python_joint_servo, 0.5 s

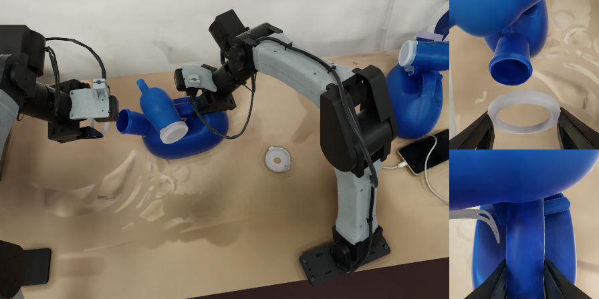R joints 13 118 95 -52 -40 -68, 413 -106 118, 6 67 -74, 100 -7 2, 31. L joints -19 121 122 -77 22 86, 409 101 191, 9 -43 -90, -94 25 -21, 56. Camera 3 1 803, 38 -17 -91, -36 -93 3
right.servo_j([0.220, 2.060, 1.665, -0.903, -0.691, -1.188])
right.gripper.move(0.031)
left.servo_j([-0.329, 2.109, 2.130, -1.348, 0.388, 1.493])
left.gripper.move(0.056)

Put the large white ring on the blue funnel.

right.servo_j([0.218, 2.063, 1.660, -0.896, -0.684, -1.172])
right.gripper.move(0.000)
left.servo_j([-0.312, 2.194, 2.166, -1.303, 0.456, 1.601])
left.gripper.move(0.015)
